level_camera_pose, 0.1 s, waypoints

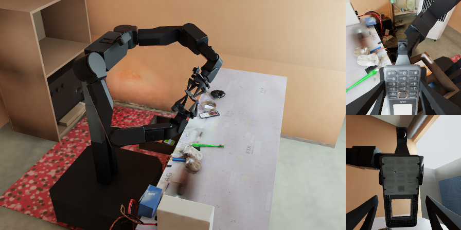R 99 998 1606, 50 -71 50, 71 1 -70, 71. L 95 960 1604, -61 50 -61, -71 0 70, 50. Camera 1167, 0 56 83, 100 0 0
R525749652550429550571501430071 L524740651439550439429500570050

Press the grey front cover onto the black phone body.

R525749651550430551571500430080 L524740651439549438429499570008
